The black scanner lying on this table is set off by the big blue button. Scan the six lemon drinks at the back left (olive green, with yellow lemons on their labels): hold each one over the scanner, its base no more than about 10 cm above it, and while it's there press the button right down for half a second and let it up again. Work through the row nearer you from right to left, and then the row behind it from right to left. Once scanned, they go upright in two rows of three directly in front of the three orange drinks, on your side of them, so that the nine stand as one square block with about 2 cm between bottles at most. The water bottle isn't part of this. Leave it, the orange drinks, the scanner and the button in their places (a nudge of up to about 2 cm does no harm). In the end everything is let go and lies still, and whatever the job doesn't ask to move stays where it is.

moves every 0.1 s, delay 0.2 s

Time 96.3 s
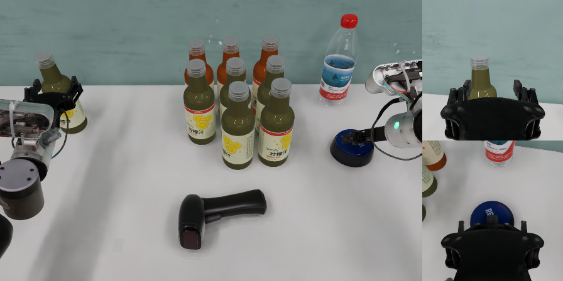C547 R574636374490577563401500485000e616582261 L420608393490500600400499490066e418591249

L490499513
L493499511
L496500510
L497500509
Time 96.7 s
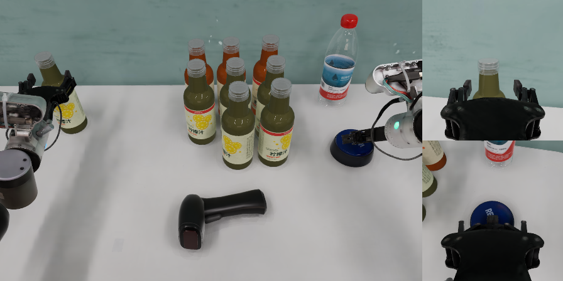C547 R574636374490577563401500485000e616582261 L416608397490500600400500490066e419589254

L498500507
L499499507
L500500508
L500499509
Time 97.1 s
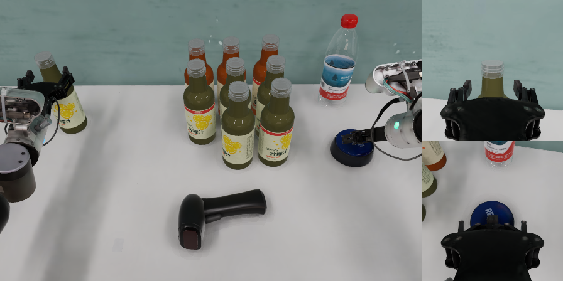C547 R574636374490577563401500485000e616582261 L415608400490500599401500490066e421588257

L500500506
L501499502
hold
L502500501
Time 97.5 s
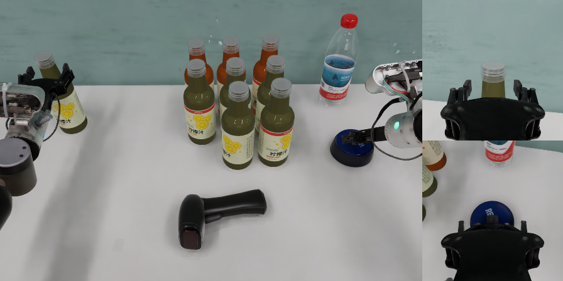C547 R574636374490577563401500485000e616582261 L414608402490499599401500490066e422587259

hold
hold
L502500500
L502500500
hold
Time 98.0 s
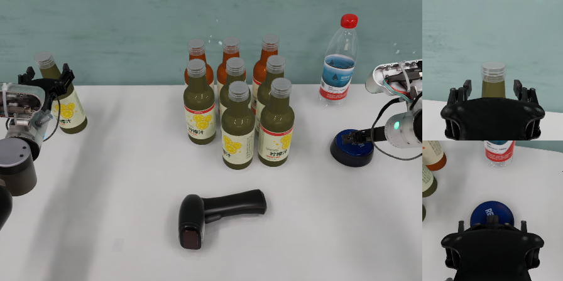C547 R574636374490577563401500485000e616582261 L414608402490499599401500490066e422587259

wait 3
L501500500499500500460
L501500500499500500460
L499500500500500500460
L498501500500499500464
L498501500500499500465
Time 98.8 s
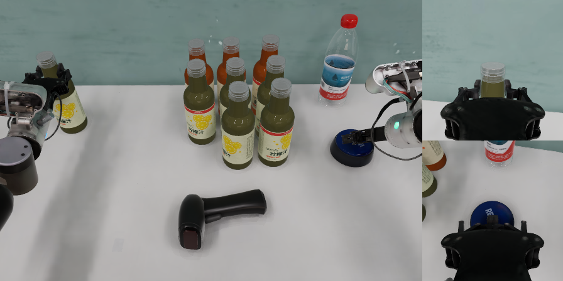C547 R574636374490577563401500485000e616582261 L415608403490500600400500490036e422587259

L498501500500499500465
L501492497
L505483495
L512475490501501500490
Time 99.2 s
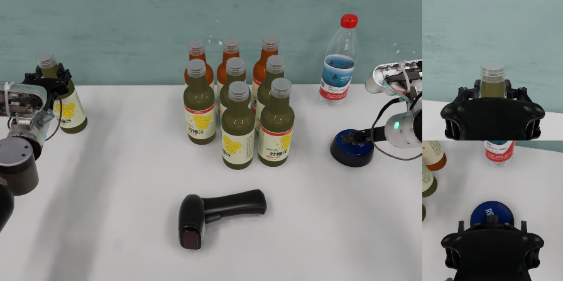C547 R574636374490577563401500485000e616582261 L415608402490501599401500490036e421588258

L519469486
L523473482502502499490
L525476481502503499490
L525478481501503500490
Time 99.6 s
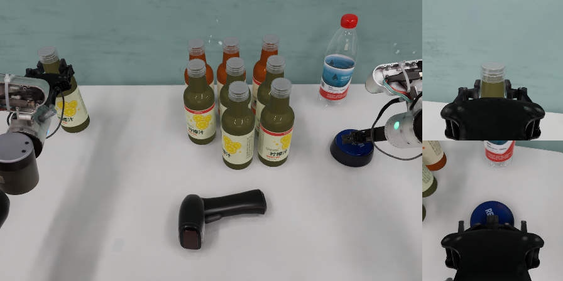C547 R574636374490577563401500485000e616582261 L422601397491501600400500491036e417589252

L525479480501503500490
L526481480502504499490
L525483479502504499490
L525484479502504500490
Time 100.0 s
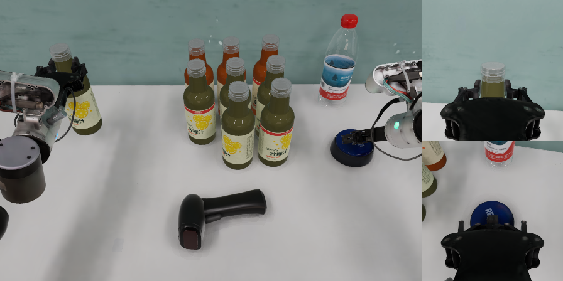C547 R574636374490577563401500485000e616582261 L433595388496502600400500496036e414590245

L526483479502505500490
L527485479501505500490
L527487478501505500490
L527487478501505499490
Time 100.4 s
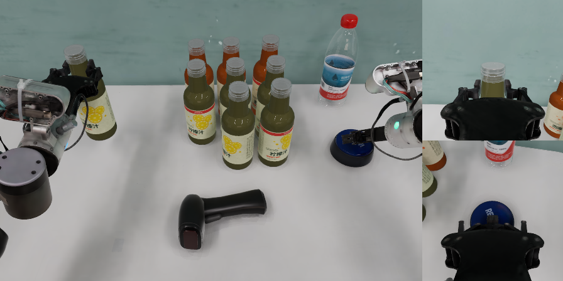C547 R574636374490577563401500485000e616582261 L444592380503501600400500503036e412590240

L527488479501505499490
L527488479502506500490
L527489478502506500490
L527489478501505500490e501504488
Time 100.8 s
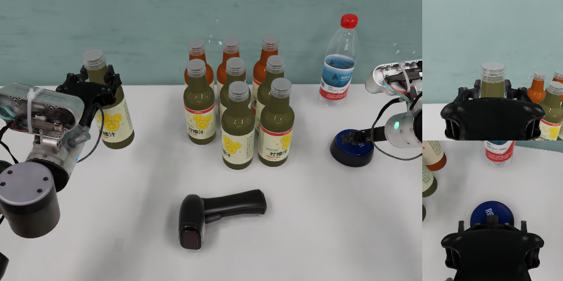C547 R574636374490577563401500485000e616582261 L455589371510501599401500510036e410591235

L528489478501505500490e502505489
L528489478502505499490
L527490478502505500490
L527492478501505500490
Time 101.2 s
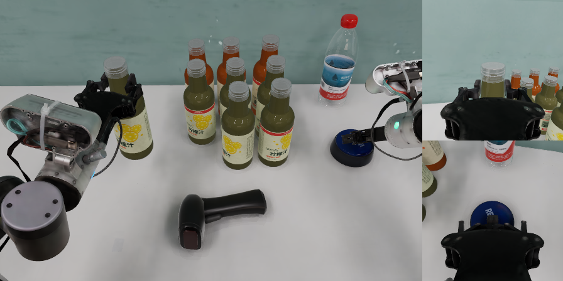C547 R574636374490577563401500485000e616582261 L466587362518501598402500518036e410592231

L527491478501505500490
L528491478501505500490
L528491478501504500490
L527492478501504499490
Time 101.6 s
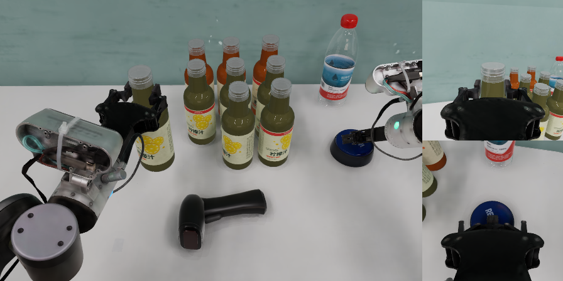C547 R574636374490577563401500485000e616582261 L477586354525501597403500525036e410592228

L528492477501504499490
L528493478501503500490
L528493478501503499490
L517494487
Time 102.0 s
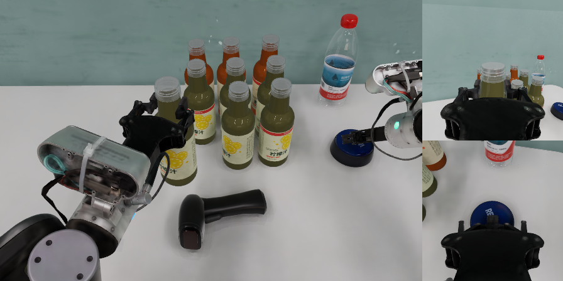C547 R574636374490577563401500485000e616582261 L488585345529502596404499530036e412594226

L514494489
L514494488
L517494487502501499490
L512495490
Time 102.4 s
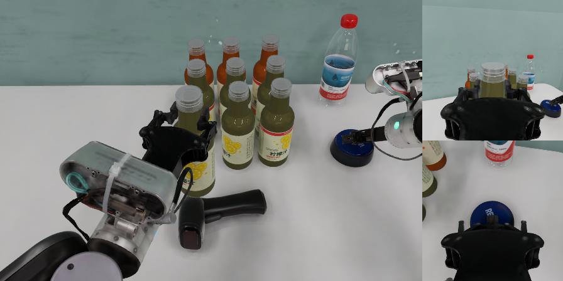C547 R574636374490577563401500485000e616582261 L496584339531502595405500531036e414595225

L509495492
L508494493
L507494495
L504494498
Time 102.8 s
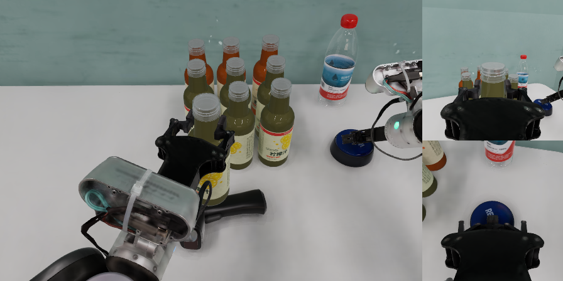C547 R574636374490577563401500485000e616582261 L500584336532501595405500532036e416597225

L503495498501501500490
L504494497
L505494495e505503497
L504493496e506504497
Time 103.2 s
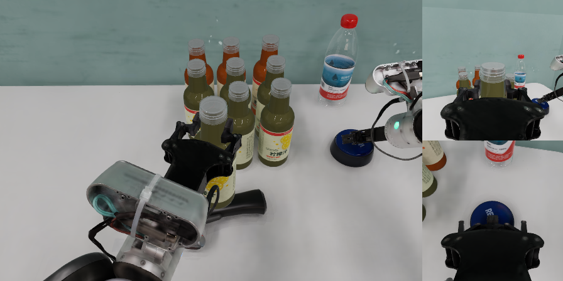C547 R574636374490577563401500485000e616582261 L502585334533502594406500533036e417598225

L502495498
L500495500
L499495501
L499495501
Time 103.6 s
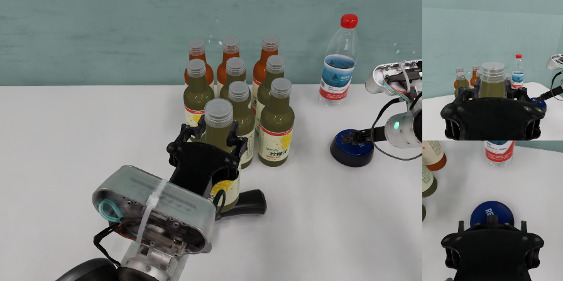C547 R574636374490577563401500485000e616582261 L503584333533501594406500533036e418598224

L499495501
L499495501
L499495501
L499495501
L500496500
L500497500
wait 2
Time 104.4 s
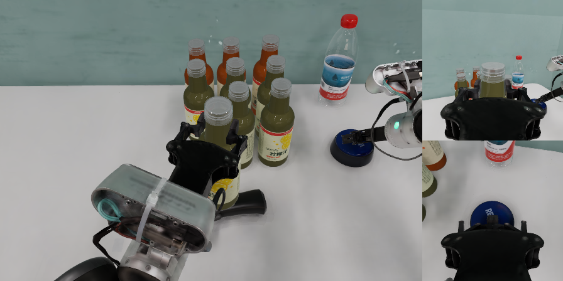C547 R574636374490577563401500485000e616582261 L503583333533501595405500533036e418598224

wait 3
R500506500501499500500
R500510500
R502513498
R502509499
R501507498
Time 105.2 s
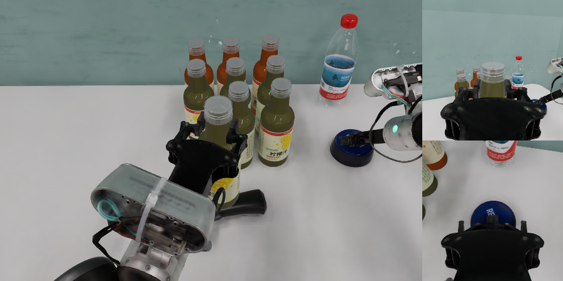C547 R574638374490576564401500484000e616583261 L503583333533500595405500533036e418598224

R501508496
R501509495
R501511494
R501510494
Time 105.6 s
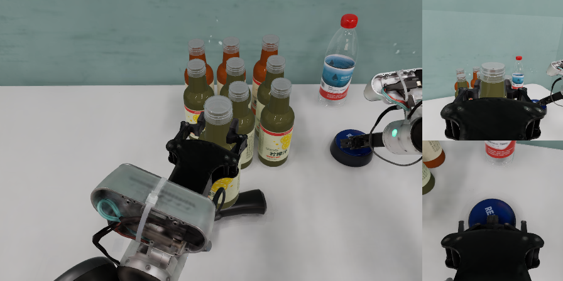C547 R574640374490576565401500484000e616583261 L503583333533500595405500533036e418598224

R501508495
R501508495
R501508495
R501508495
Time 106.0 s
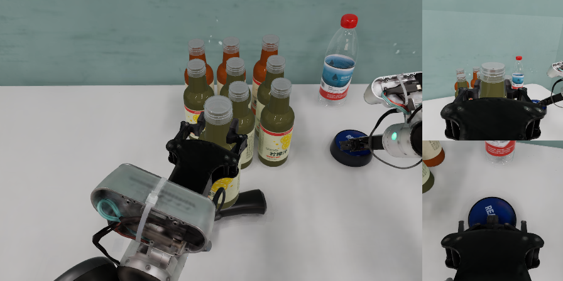C547 R574640374490575565401500484000e616583260 L503583333533500595405500533036e418598224

R501508495
R501508495
R501508495
R501508495
R501508495
R501508495
R501495498
R500482501
R501476500 L498500510
R501477498 L496500519
R502478490 L491501530500498500490
R501476485 L489502534
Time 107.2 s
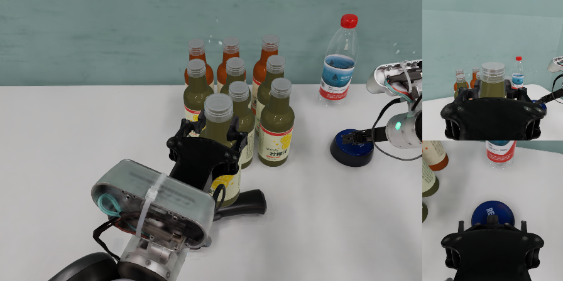C547 R574633373490576564401500484000e618582260 L503583336533500594406500533036e419598226

R502479483 L487504536500498500490
R501483483 L486505535500497501490
R502487485 L485508534500496501490
R501489487 L485510533500497500490
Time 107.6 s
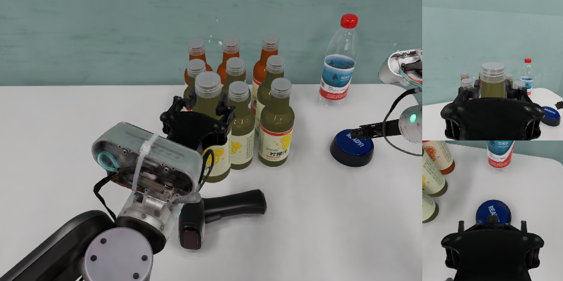C547 R574625367490576564401500484000e621580257 L498584350530500595405500530036e421599233

R502492488 L486516532499497500490
R501494489e509491494 L488520531499497500490
R501497494e507491498 L493526527499497500490
R501499498 L496529524499497501490
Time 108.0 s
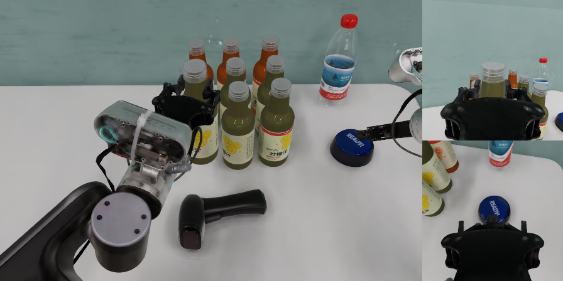C547 R574621362489576564401500484000e624578254 L494589362527500596404501527036e424599238

L499520513
L500518509
L502518509501499500490
L502522509e513505502
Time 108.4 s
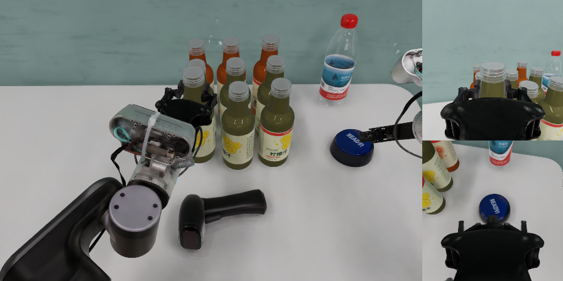C547 R574621361490576564401500484000e625577254 L493596368524500597403500524036e428600241

L501519506
L499516504
L499514503
Re503494502 L501511502
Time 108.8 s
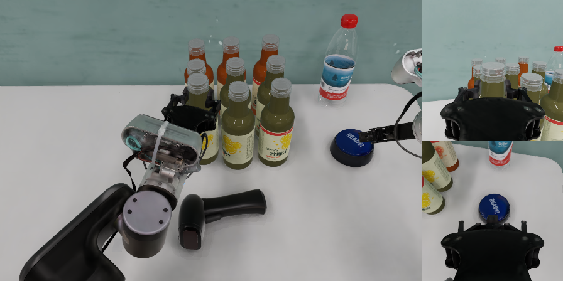C547 R574621361490576564401500484000e625576254 L494603371523499597403500523036e431601242

Re503493502 L501507502
L500506501
L500507501499499500490
L500510501
